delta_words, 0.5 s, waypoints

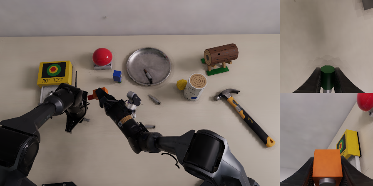R -138 717 337, -62 8 78, 25 96 10, 28. L -240 833 287, -10 100 1, 28 2 96, 16. Camera 876, 0 90 43, 100 0 0

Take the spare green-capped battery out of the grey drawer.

R right 1 down 3 away 2 tipaway 0 close 10 L right 7 down 13 near 22 tipaway 1 ccw 8 close 14
